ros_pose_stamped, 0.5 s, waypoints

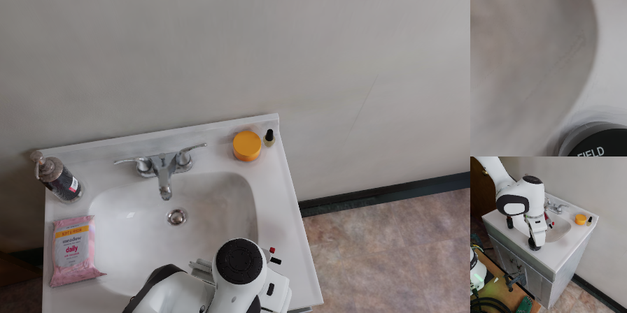R 293 -134 29, 0 -1 -100, -54 -84 0, 84. Camera 169 -103 949, 44 -9 -89, -22 -98 0
pose: {position: {x: 0.2931, y: -0.1341, z: 0.0293}, orientation: {x: 0.960, y: -0.281, z: 0.002, w: 0.002}}
gripper: {position: 0.0844}

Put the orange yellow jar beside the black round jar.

pose: {position: {x: 0.2934, y: -0.1342, z: 0.0651}, orientation: {x: 0.960, y: -0.280, z: 0.001, w: 0.004}}
gripper: {position: 0.0850}
